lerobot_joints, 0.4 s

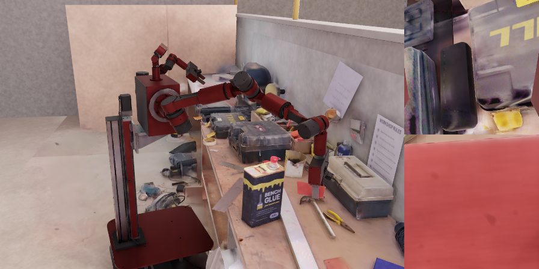R joints 27 45 29 39 48 80 -26, 447 -908 218, 13 6 -99, -74 -65 -14, 80. L joints 2 31 -40 -130 -66 99 -30, 497 495 383, 78 -1 -62, -32 -86 -39, 53. Torso joints 569. Base. Head -20 38. Camera -419 -1911 901, 33 88 -34, 94 -35 0
{"right_j1.pos": 26.7, "right_j2.pos": 44.7, "right_j3.pos": 29.1, "right_j4.pos": 38.6, "right_j5.pos": 48.1, "right_j6.pos": 80.0, "right_j7.pos": -26.0, "right_grip.pos": 87, "left_j1.pos": 2.0, "left_j2.pos": 31.5, "left_j3.pos": -40.4, "left_j4.pos": -130.3, "left_j5.pos": -65.5, "left_j6.pos": 99.3, "left_j7.pos": -29.9, "left_grip.pos": 57, "t1.pos": 568.9, "forward.pos": 0.0, "left.pos": 0.0, "turn_left.pos": 0.0, "pan.pos": -19.9, "tilt.pos": 37.9}

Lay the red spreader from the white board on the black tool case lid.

{"right_j1.pos": 24.8, "right_j2.pos": 52.4, "right_j3.pos": 37.7, "right_j4.pos": 36.7, "right_j5.pos": 41.5, "right_j6.pos": 80.0, "right_j7.pos": -17.8, "right_grip.pos": 76, "left_j1.pos": 2.0, "left_j2.pos": 31.5, "left_j3.pos": -40.4, "left_j4.pos": -130.3, "left_j5.pos": -65.5, "left_j6.pos": 99.3, "left_j7.pos": -29.9, "left_grip.pos": 55, "t1.pos": 568.9, "forward.pos": 0.0, "left.pos": 0.0, "turn_left.pos": -0.1, "pan.pos": -19.8, "tilt.pos": 37.8}
